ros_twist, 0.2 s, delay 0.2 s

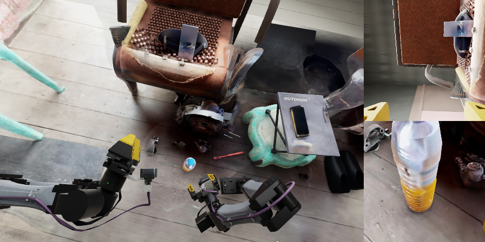R 26 -153 180, 77 32 -55, 41 -91 5, 93. L 130 96 597, 91 -42 6, 6 -1 -100, 56. Camera 14 -3 1057, 36 -7 -93, -3 -100 7

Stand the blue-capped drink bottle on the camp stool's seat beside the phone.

right_twist: {linear: {x: 0.000, y: -0.001, z: 0.002}, angular: {x: 0.02, y: 0.00, z: 0.02}}
right_gripper: {position: 0.093}
left_twist: {linear: {x: 0.000, y: 0.000, z: 0.000}, angular: {x: 0.00, y: 0.00, z: 0.00}}
left_gripper: {position: 0.056}
